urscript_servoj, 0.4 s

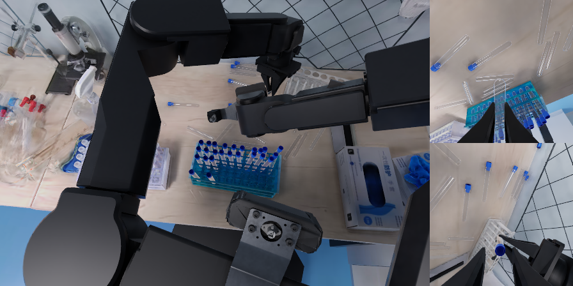R joints -107 2 117 -108 -53 -3 71, 529 79 192, 69 9 -71, 62 43 66, 29. L joints 94 -12 -108 68 120 31 -83, 612 45 145, -31 -6 -95, -31 -94 16, 10. Torso joints 120. Base. Camera 160 35 722, 39 17 -91, 33 -94 -4
servoj([-1.8634, 0.0263, 2.0389, -1.8934, -0.9170, -0.0517, 1.2438]) # right
rq_move(180) # right
servoj([1.6452, -0.2177, -1.8820, 1.1825, 2.1025, 0.5356, -1.4555]) # left
rq_move(230) # left
set_torso([0.120])
set_base([0.000, 0.000, 0.0000])

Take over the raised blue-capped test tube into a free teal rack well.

servoj([-1.8634, 0.0263, 2.0356, -1.8916, -0.9159, -0.0517, 1.2438]) # right
rq_move(179) # right
servoj([1.6501, -0.2182, -1.8849, 1.1806, 2.1049, 0.5322, -1.4553]) # left
rq_move(255) # left
set_base([0.000, 0.000, 0.0003])
